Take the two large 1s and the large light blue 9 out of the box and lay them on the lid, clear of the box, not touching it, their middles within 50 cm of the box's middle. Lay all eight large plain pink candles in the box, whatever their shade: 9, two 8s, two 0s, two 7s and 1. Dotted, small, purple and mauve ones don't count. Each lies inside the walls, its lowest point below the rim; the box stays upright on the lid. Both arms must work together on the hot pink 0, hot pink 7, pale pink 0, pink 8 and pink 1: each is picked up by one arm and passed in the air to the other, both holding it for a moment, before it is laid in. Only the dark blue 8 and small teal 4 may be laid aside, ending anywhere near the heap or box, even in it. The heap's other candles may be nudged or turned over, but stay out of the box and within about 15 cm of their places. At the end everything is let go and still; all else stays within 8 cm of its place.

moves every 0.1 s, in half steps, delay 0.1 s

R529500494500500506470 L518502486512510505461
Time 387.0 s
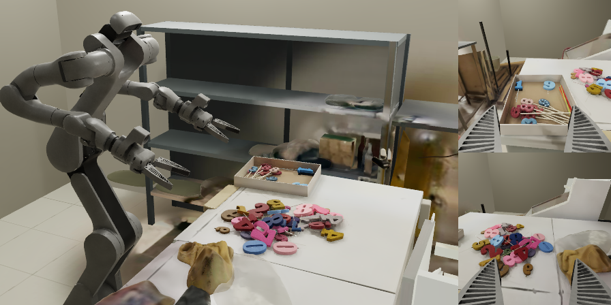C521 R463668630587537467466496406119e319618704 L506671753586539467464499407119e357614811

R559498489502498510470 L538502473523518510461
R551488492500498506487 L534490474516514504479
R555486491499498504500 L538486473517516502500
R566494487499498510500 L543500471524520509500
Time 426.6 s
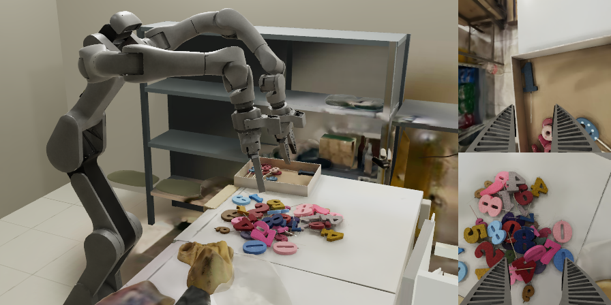C521 R526668619522598496498496400089e437581608 L565691743526595519457529415064e499553765

L505510507500498500500
L502510507
L505508507e506514508
L507508507500498500500e506516508
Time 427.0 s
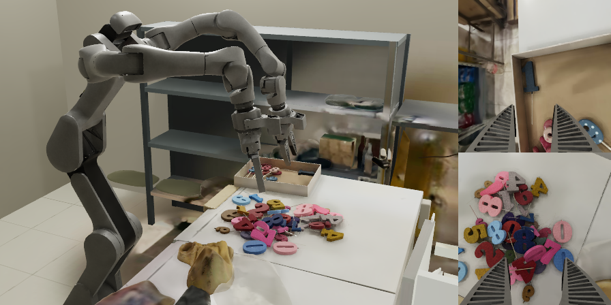C521 R526668619522598496498496400089e437581608 L566693744526595519457529415064e499555765

L503506506
hold
hold
hold
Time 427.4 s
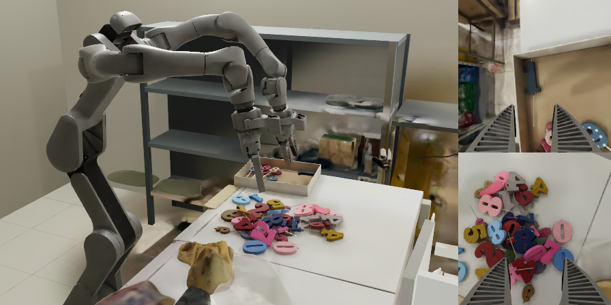C521 R526668619522598496498496400089e437581608 L566694745525595520458529414064e500556766

L500502500499500501495
L501508501500500500495
L503512500500498500492
L503510500500498500492
L504508498500500500492
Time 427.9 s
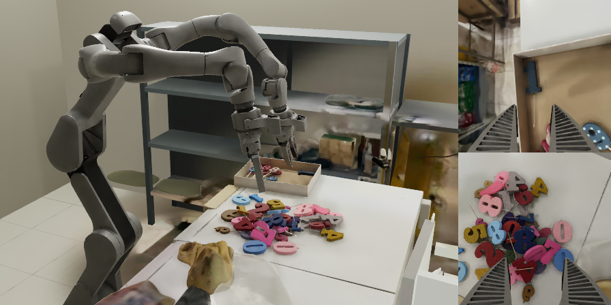C521 R526668619522598496498496400089e437581608 L567696746525595520458529414055e500557766

L503510497499500501492
L503512497499500501492
L500510500500500500492
L500508500500500500492
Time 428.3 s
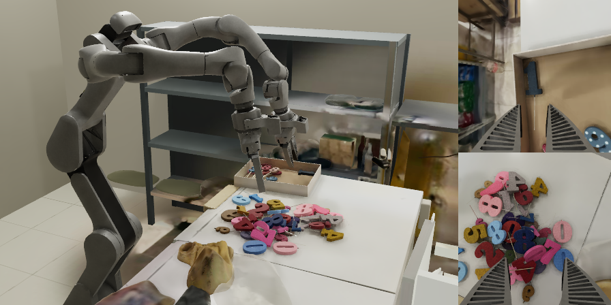C521 R526668619522598496498496400089e437581608 L568697746525595520458529414041e501559765

L501510499500500500492
L503512500500500500492
L503510497499500499492e505510507
L504508498499500499492e503508508
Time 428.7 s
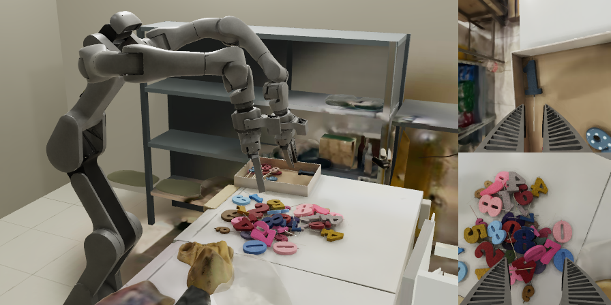C521 R526668619522598496498496400089e437581608 L568699746525595520458530414028e501560765

L503512503499500501492
L501512501499500501492
L500508500500500500494
L500508497
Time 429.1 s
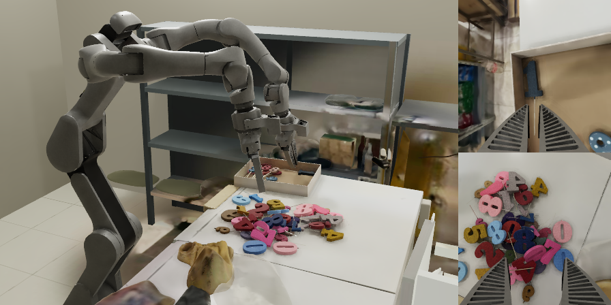C521 R526668619522598496498496400089e437581608 L568701747525595520458529414015e502562765

L503510500
L503512500
L504510498
L504510498
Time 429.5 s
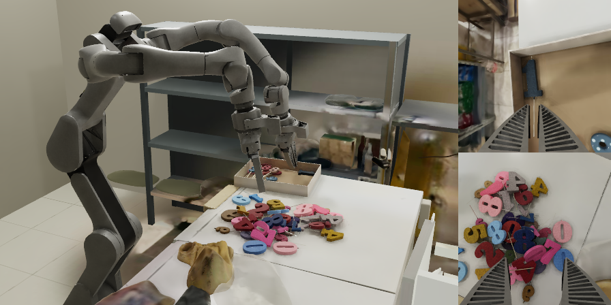C521 R526668619522598496498496400089e437581608 L568703747525595520458530414014e502563765

L504510498
L504510498
L504508498
L504510498
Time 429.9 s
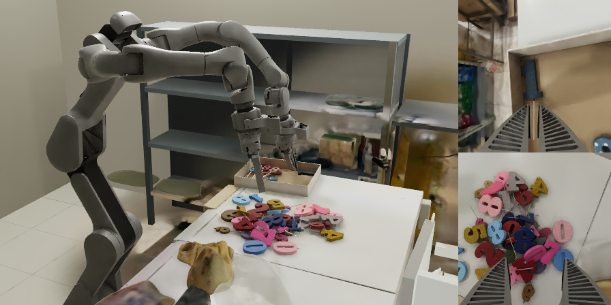C521 R526668619522598496498496400089e437581608 L569705747525595520458529414014e502565764

L504510498
L503512500
L503508500
L503508500500500500495
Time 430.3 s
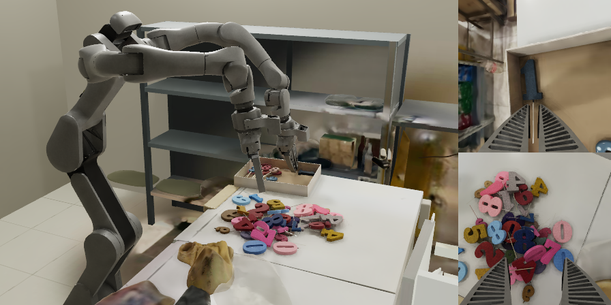C521 R526668619522598496498496400089e437581608 L569706748525595520458529414014e502566764

L504508498500500500495
L501506499500500500495
L500502500499500501495
hold
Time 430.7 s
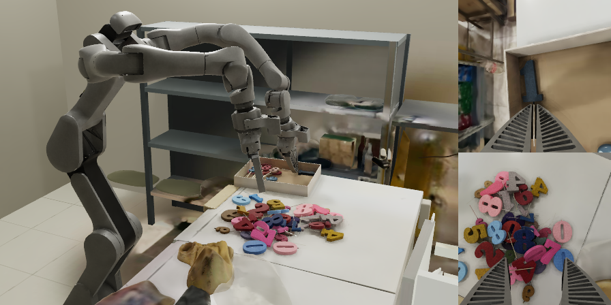C521 R526668619522598496498496400089e437581608 L570707748525595520458529414003e503567763

hold
hold
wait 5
L499488501
L500474500
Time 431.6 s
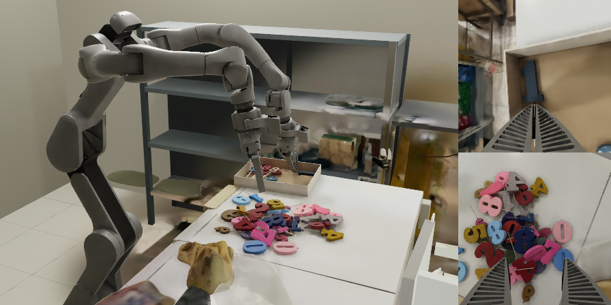C521 R526668619522598496498496400089e437581608 L570707748524595520458529414001e502566763

L501450499
L501432496
L503422494
L503420494
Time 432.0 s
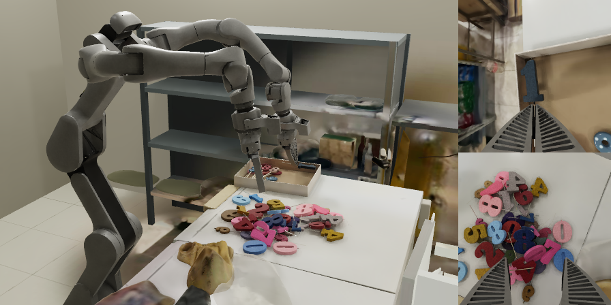C521 R526668619522598496498496400089e437581608 L570698748524595520458529414001e501561766

L503448494e494474522
L503478494e498490517
hold
hold
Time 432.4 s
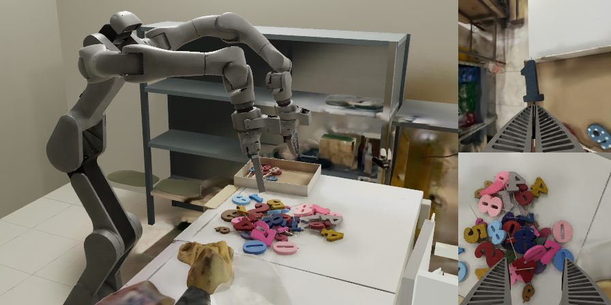C521 R526668619522598496498496400089e437581608 L570690748524595520458529414001e500556768

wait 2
L485498472501504499500
L471498446500510500500
L463496425499512501500
L477494449499506499500
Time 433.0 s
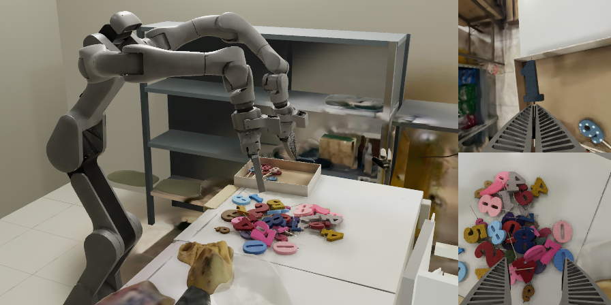C521 R526668619522598496498496400089e437581608 L566691742525595520454530416001e500556767

L477494449499506499500
L470494438499508501500
L466494425499512501500
L477496449500508500500
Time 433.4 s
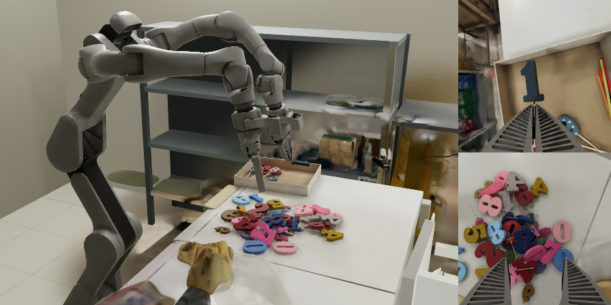C521 R526668619522598496498496400089e437581608 L561690732526595518449529419001e499555762

L472500450499506501500
L468502438499508501500
L460502428499512501500
L471502449499508501500
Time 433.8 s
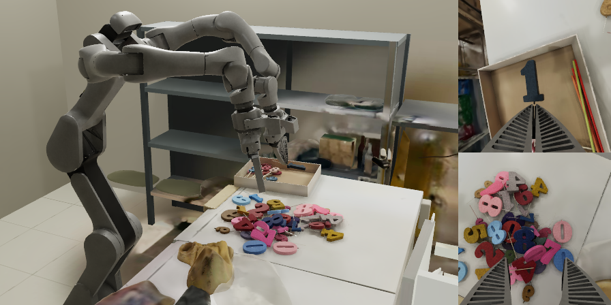C521 R526668619522598496498496400089e437581608 L555689721527595517444529422001e498554757

L471504452499506501500
L468504441500508500500e484498455
L460504428500510500500e481498447
L475500447500508500500
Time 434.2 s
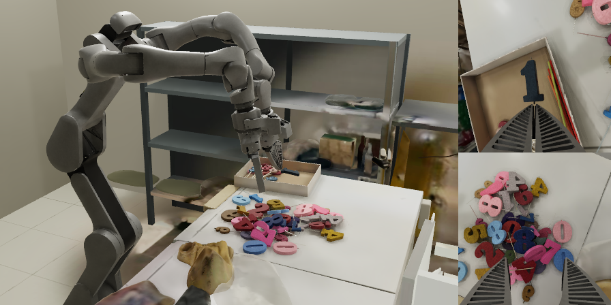C521 R526668619522598496498496400089e437581608 L549691711527595516439529426001e496555750

L478500447497508500500
L468506441499508501500
L460508431500510503500
L472506453500506503500
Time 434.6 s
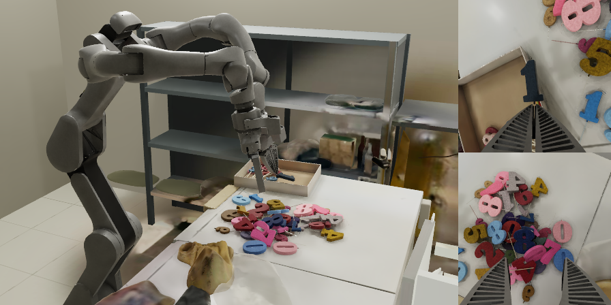C521 R526668619522598496498496400089e437581608 L544691700528595513435529430001e493555743

L471516457500506500500
L471524452500508500500
L476522459
L488528481
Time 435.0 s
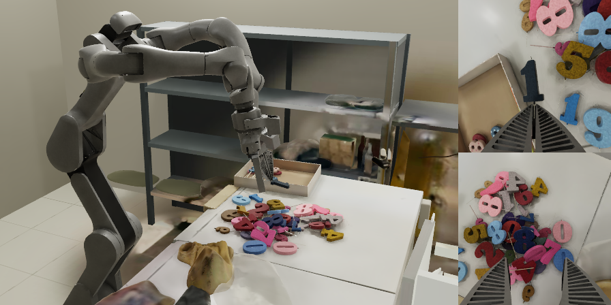C521 R526668619522598496498496400089e437581608 L539694692528595513431529434001e491559737

L493536490
L497538492
L498522493
L500516494
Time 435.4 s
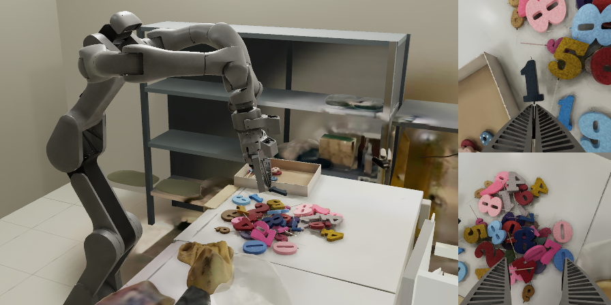C521 R526668619522598496498496400089e437581608 L537700690528595513430529434001e491563735

L501518496
L501520496
L501516496
L501512496
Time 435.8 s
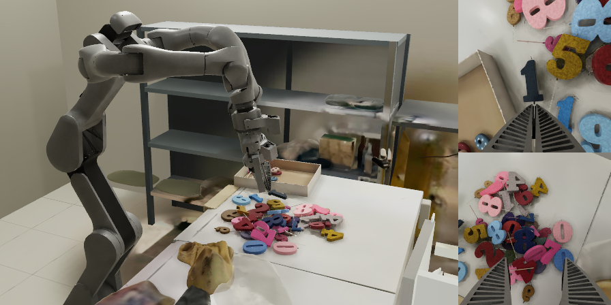C521 R526668619522598496498496400089e437581608 L537703690528595513430529434001e491565734

L501512496
L501512496
L503512497
L503508497
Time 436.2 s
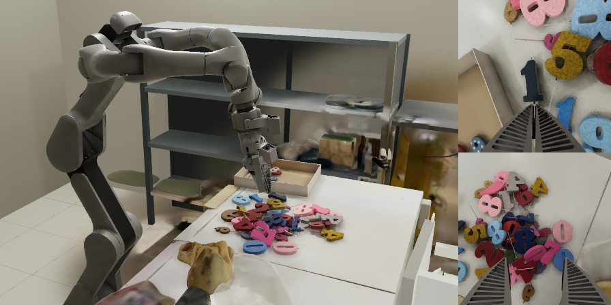C521 R526668619522598496498496400089e437581608 L537706690527595513430529434001e491567733

L501504496500500500517
L503502494499500499517
L501500496499500501512
hold
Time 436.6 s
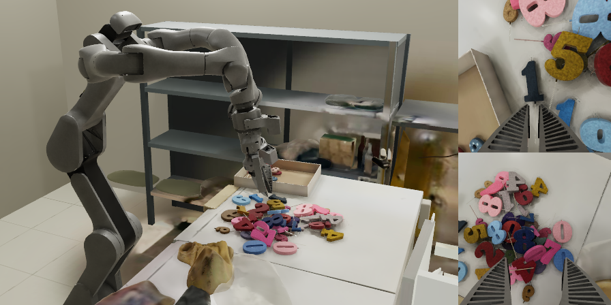C521 R526668619522598496498496400089e437581608 L537706690528595512430529434016e491568733

hold
hold
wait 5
L500484500
L500468500
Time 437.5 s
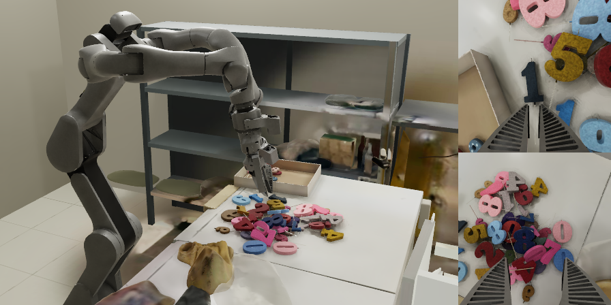C521 R526668619522598496498496400089e437580608 L537706690527596512430528434016e491567733

L501442501
Re504478504 L503426503499502499500
Re503472506 L504442501
R507490498 L515452522500510500528
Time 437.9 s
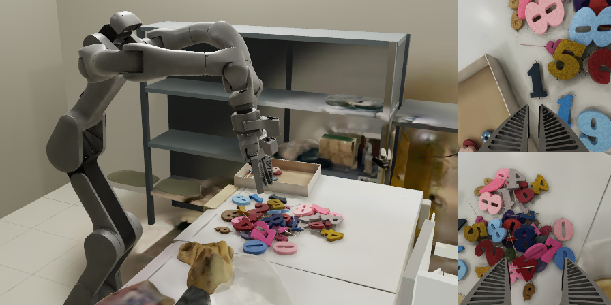C521 R525669619521598496498497400089e436579608 L537697690527596511429528435016e491560736

R507492498 L523452543501518501528
L521462536500514500516
Re505480507 L523470540499516501500
Re505476507 L529472551499524501500
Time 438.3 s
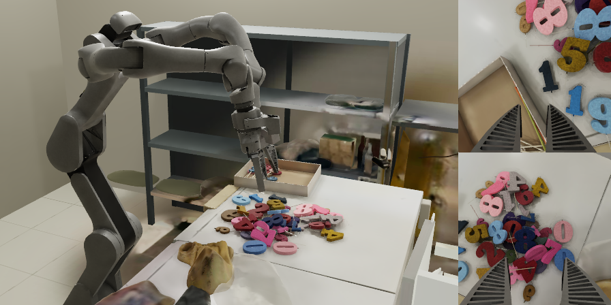C521 R525668619521598496498497400089e436577608 L541690696528596509423528443043e492553744

R510490498 L528472553499522501500
R507492498 L526472551500524503500
L529472557500528503500
R500500494e505482507 L525476550499522501500
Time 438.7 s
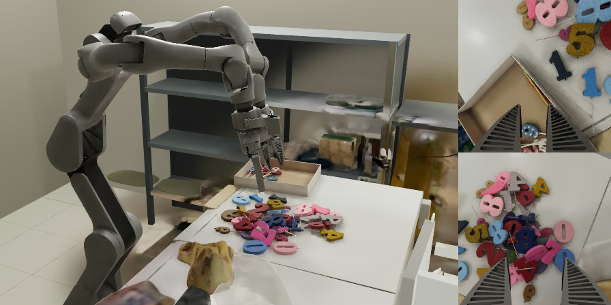C521 R526668619522598496499497400089e436574608 L546685707527596504413527459044e495549755

R500500494e505478507 L523476551499524501500
R507492498 L529472557499530501500
R507494501 L520478543499520501500e500490565
L519480539499522499500e497492565
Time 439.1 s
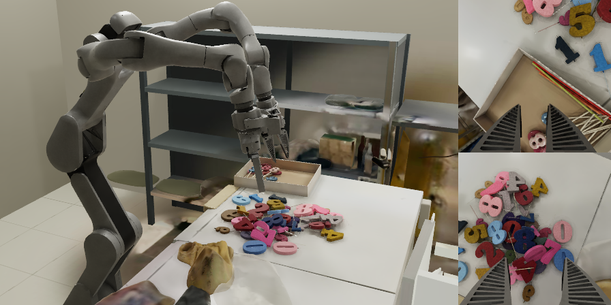C521 R526668619522598496498496400089e436572608 L551682716527596499407526475044e495545768

L522482547499532499500
R519512518497504494489e500488503 L520482543499530499500
R536524538497510486489e497494500 L518480528497526497500
R543522550499510483495 L515484519497524497500
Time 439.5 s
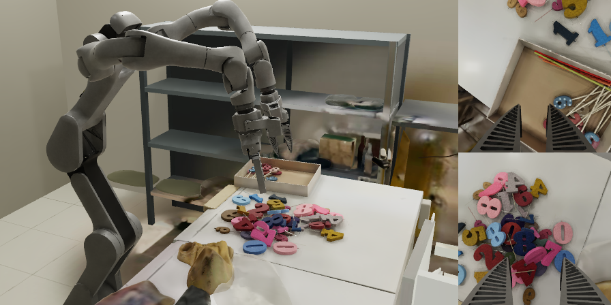C521 R527669619522597495497495400083e436571609 L555679726527596495404526493044e494544780

R542524549499512483500 L514486518496526496500
R539534549498512485500 L513486515496526496500
R535536551499510486500 L510486512496524496500
R535536554499510486500 L513486512497526494500e488500543
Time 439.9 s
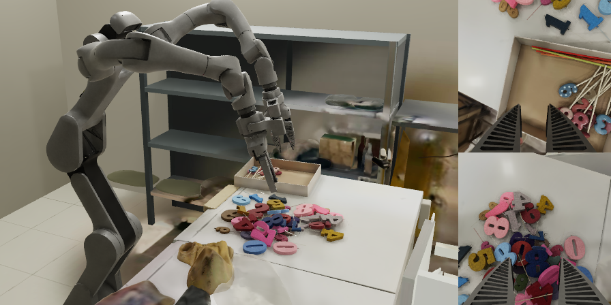C521 R538674630536593490488494401077e436573609 L559678732527596489405529512044e491542789

R538534556501512484500 L512488514497528494500
R537530558501510484500 L509492514497524497500
R538528559502510483500 L510490512496524496500
R544530559501510482500 L513488515497526494500
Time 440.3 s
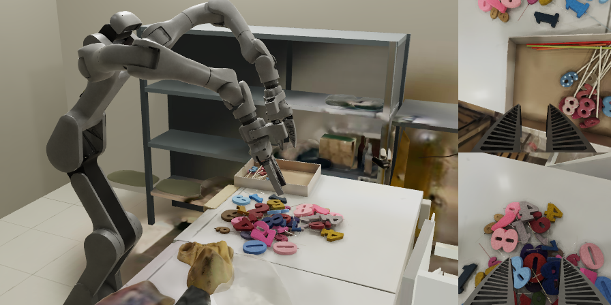C521 R546680639545588486479495402077e439578610 L561677736528595484410531529044e489542796

R542528555499510483500 L512486514496524496500
R541530556501508484500 L515486514496526496500
R544532559502508483500 L516486518497528494500e488522546
R538530551501508484500e531524534 L512488514498524496500e489526547
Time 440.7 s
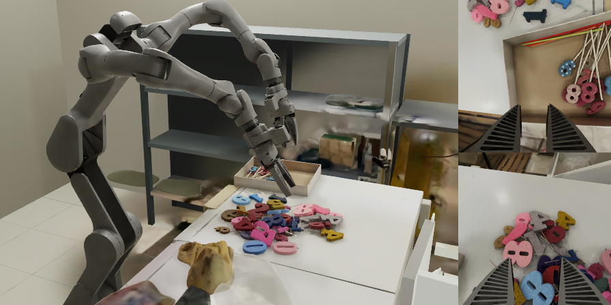C521 R554685648554582482472498404077e444585615 L563676741527594478418534545044e487543802

R534538540501508487500e531524537 L511492518496526496500
R537548531500508489500 L511496526497534494500
R529556519501504493500 L513492531497536494500
R517560505 L515488525497530494500
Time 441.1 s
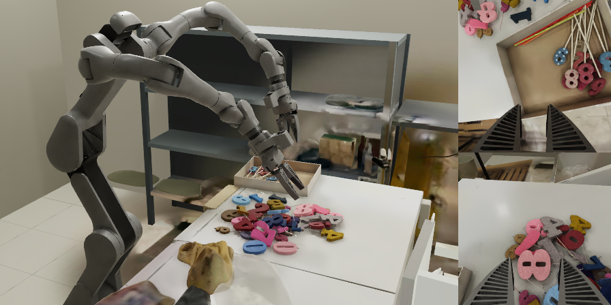C521 R563692655561577479467501406077e450591622 L566675746525593472431538562044e485548810

R511546497 L511492518497522497500e498528523
R504524498 L508496518499524499500e502532518
R499512499e507490510 L504506525499524499500
R499506499e507484507 L502506524500522497500
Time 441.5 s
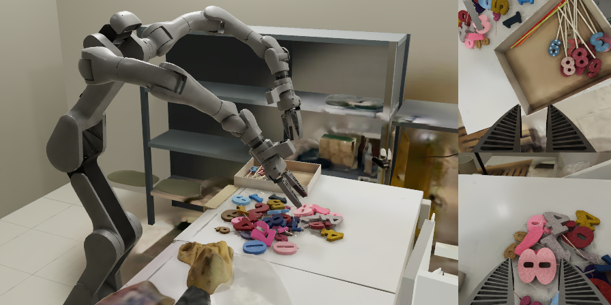C521 R564699655561577480467501406077e451596625 L569672750523592467444540573044e485552813

R506494500 L502500510499514499500
R503496500 L503498506499512499500
L503498506499514499500
L502498507499514499500
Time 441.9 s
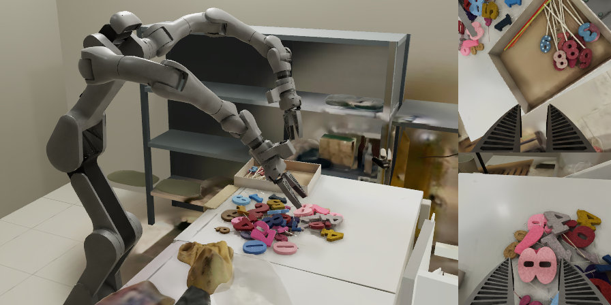C521 R565699656561576480468501405077e452594625 L571673753520591464453541578044e487554812

Re506484505 L502498507499512499500
Re507482507 L502498507500512497500
R506492503 L502498507501512499500
R503496503 L502498504500510500500
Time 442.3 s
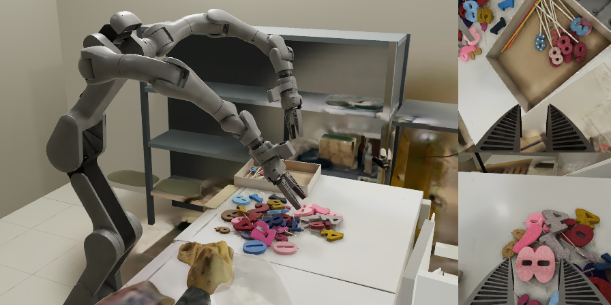C521 R564700655561577479467501406077e453592626 L571672756519591463460542582044e488555811

hold
hold
L497498494
L497498494
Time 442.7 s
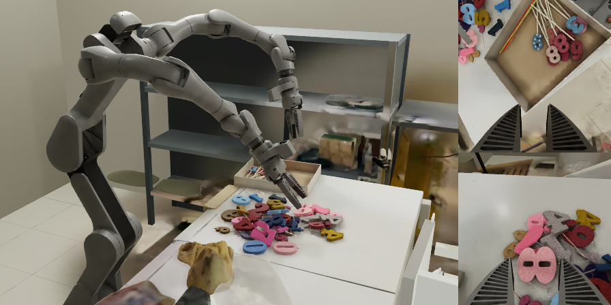C521 R564699655561577480467501406077e453592626 L572672756518591462462542583044e489556809

L498498496
hold
L498498496
L498498496
hold
L498498496
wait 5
R503502497
R507506495
R507510495
R501512499
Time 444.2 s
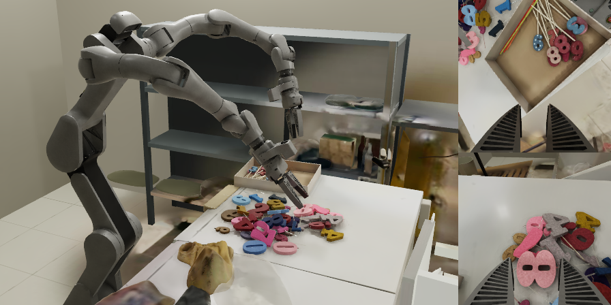C521 R566699655562576479467501406077e453592626 L572672756517591462463542583044e489555809

R499516499
R500518500
R500518500
R496516502e506498508
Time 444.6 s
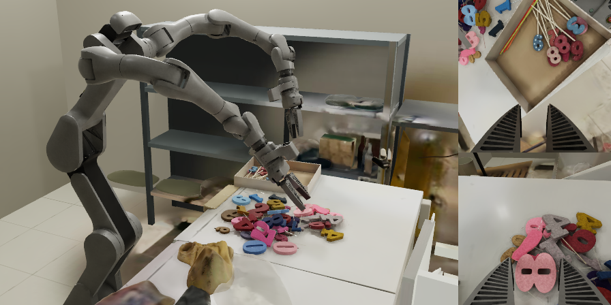C521 R568700654562576479467501406077e453593627 L572672756517591462463542583044e489555809

R497516500e506498508
R507506501
R508506500
R501510501
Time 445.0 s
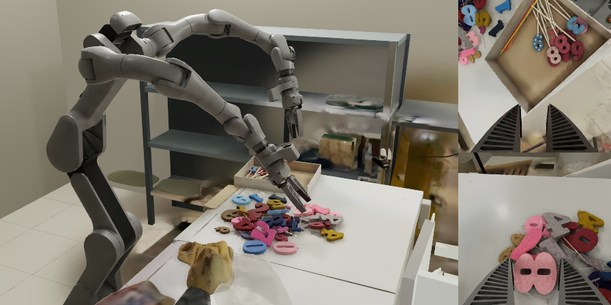C521 R569702653562576479467501406077e454594629 L572672756517591462463542583044e489555809

R499514501
R499518501
R500520500
R499516501
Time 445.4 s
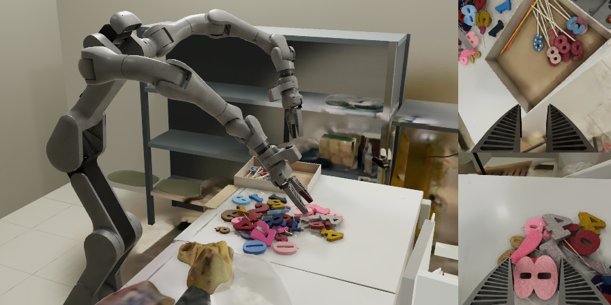C521 R570703653562576479467501406077e454595630 L572672756517591462463542583044e489555809

R494512503500500503495
R492510503500500503495
R492508503500498503492
R493508502500498503492
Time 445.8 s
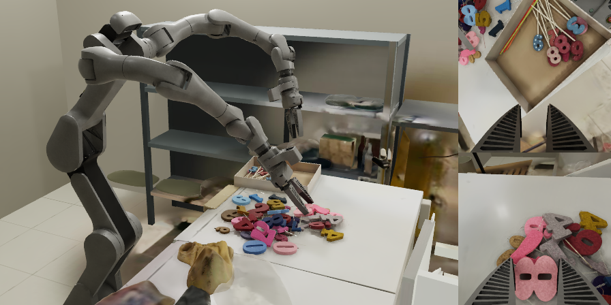C521 R570704653562576479466501406071e455596630 L572672756517591462463542583044e489555809

R494508503500500503492
R494506503500500503492
R494506503499500501495
R494506503499498501495
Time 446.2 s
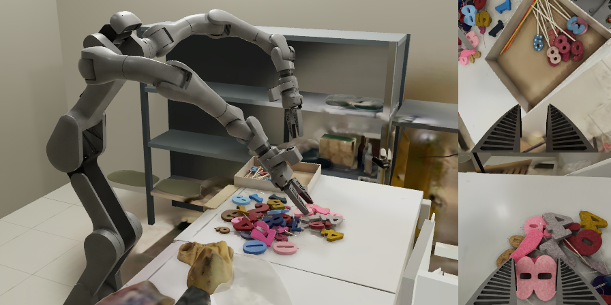C521 R570704653561576479466501406068e455596630 L572672756517591462463542583044e489555809

R493506505500498503506
R494506503
R494506503
R500500500500500500500
hold
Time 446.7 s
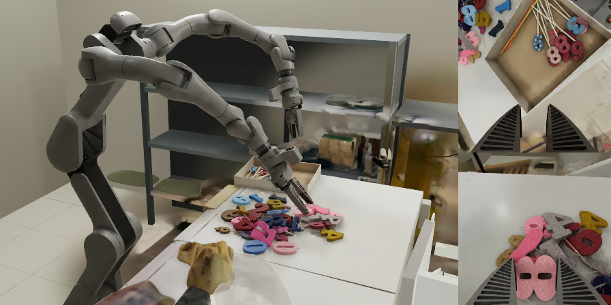C521 R570704653561576479467501406068e455595630 L572672756517591462463542583044e489555809

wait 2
R499488501
R499474501
R500450503
R500434506
R503422506
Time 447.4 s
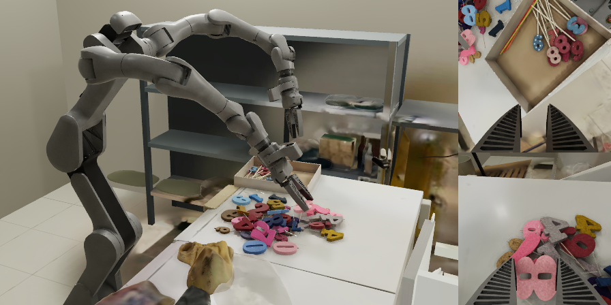C521 R570698652561576479466501406068e454591629 L572672756517591462463542583044e489555809

R503420506
R502448507
R502478507
R498496509
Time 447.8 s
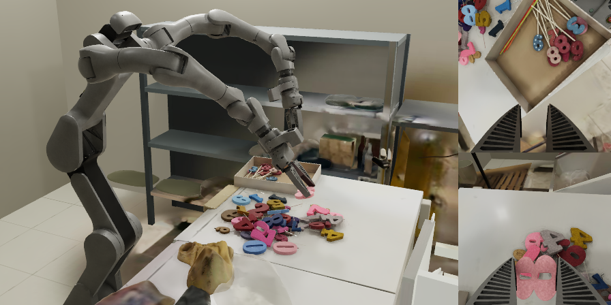C521 R571687652561576479466501406068e454584627 L572672756517591462463542583044e489555809

R498498509
R499498507
R499498507
R499498507
R499498507
R499498507
R499498507
R499498504
hold
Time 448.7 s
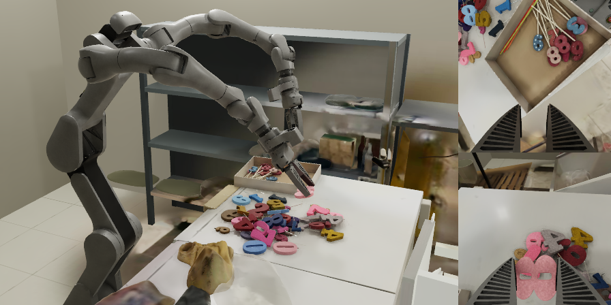C521 R570687652561576479466501406068e454584627 L572672756517591462463542583044e489555809

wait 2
R493500526499484501500
R485502549494468503500
R481502553492460503500
R478504548492460503500
R480504549492460503500
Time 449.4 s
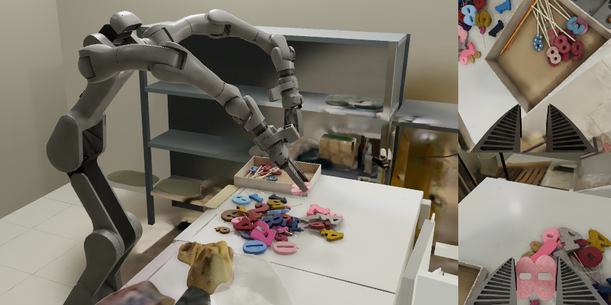C521 R568687663563577490487498401068e453581626 L572672756517591462463542583044e489555809

R480504549490460505500
R480506549490460505500e497494497
R478506551492460503500e497498497
R477508555494462503500
